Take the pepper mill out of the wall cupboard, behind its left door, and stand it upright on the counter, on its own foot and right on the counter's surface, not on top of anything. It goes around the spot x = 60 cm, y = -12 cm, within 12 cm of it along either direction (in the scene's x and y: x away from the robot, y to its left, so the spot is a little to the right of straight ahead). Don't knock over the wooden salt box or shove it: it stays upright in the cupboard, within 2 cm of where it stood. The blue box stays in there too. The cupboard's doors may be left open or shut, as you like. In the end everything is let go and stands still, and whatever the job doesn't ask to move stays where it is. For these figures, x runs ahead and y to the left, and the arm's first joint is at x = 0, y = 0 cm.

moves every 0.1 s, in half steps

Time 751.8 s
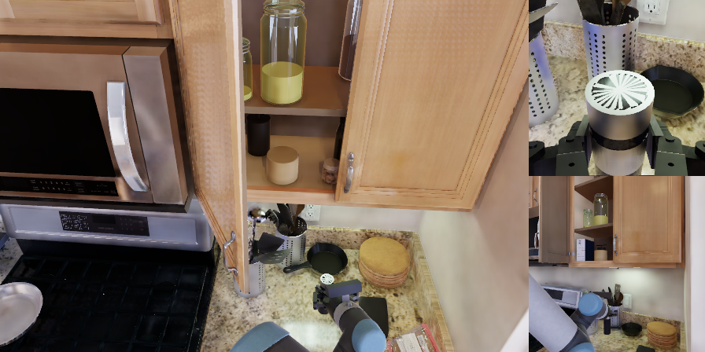C537 R544754442480546586597500523036

R485670418
R479640426
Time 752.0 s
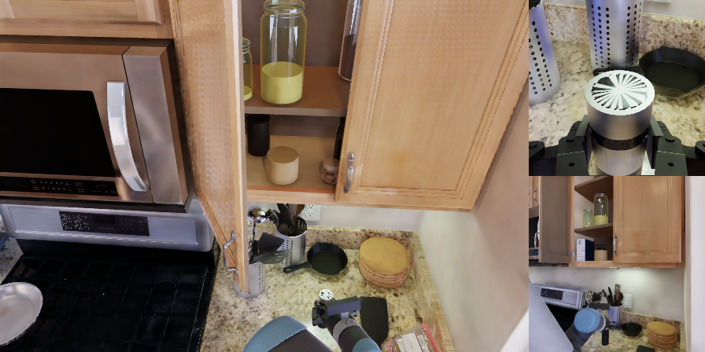C537 R544764437479546586597500524036

R481602443
R485566461
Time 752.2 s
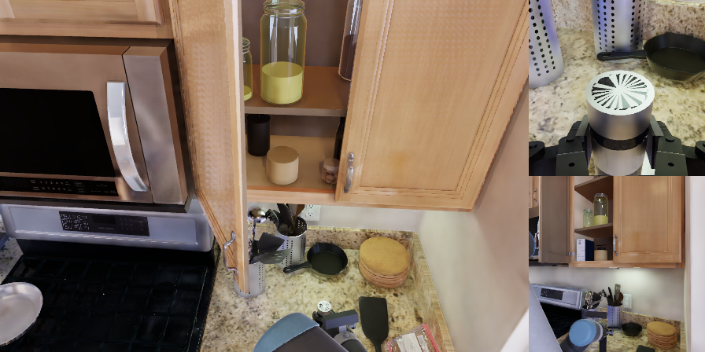C537 R542771433479546586597500524036

R490540477
R494522488
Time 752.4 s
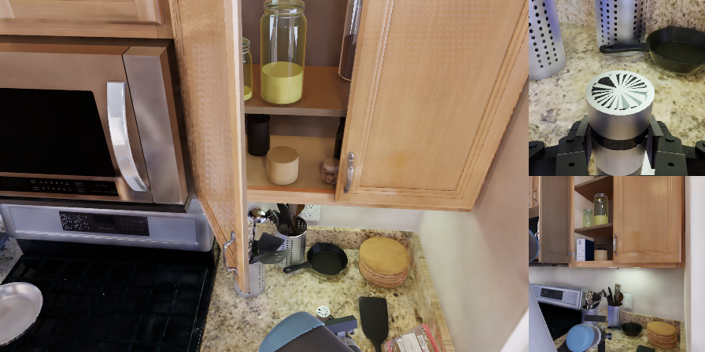C537 R542773432479546586597500524036

R496512495
R498508499
